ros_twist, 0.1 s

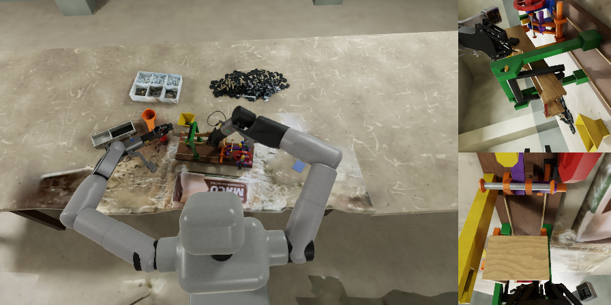R 481 49 144, 10 59 -80, -99 17 0, 6. L 566 222 151, 52 -85 -6, 17 17 -97, 20. Camera -122 -22 1145, 48 -1 -88, -5 -100 -1

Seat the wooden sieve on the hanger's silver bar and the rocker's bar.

right_twist: {linear: {x: -0.004, y: 0.008, z: -0.008}, angular: {x: -0.03, y: 0.01, z: 0.01}}
right_gripper: {position: 0.000}
left_twist: {linear: {x: 0.000, y: 0.000, z: 0.000}, angular: {x: 0.00, y: 0.00, z: 0.00}}
left_gripper: {position: 0.021}
